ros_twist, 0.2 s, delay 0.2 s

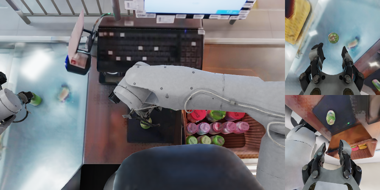R 324 3 224, -11 -14 -98, 80 -60 0, 41. L 422 504 124, 35 22 -91, 53 -85 0, 55. Camera 184 34 964, 27 -1 -96, -4 -100 0

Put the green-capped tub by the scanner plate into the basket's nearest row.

right_twist: {linear: {x: -0.003, y: 0.000, z: -0.131}, angular: {x: -0.01, y: 0.01, z: -0.01}}
right_gripper: {position: 0.041}
left_twist: {linear: {x: 0.000, y: 0.000, z: 0.000}, angular: {x: 0.00, y: 0.00, z: 0.00}}
left_gripper: {position: 0.056}
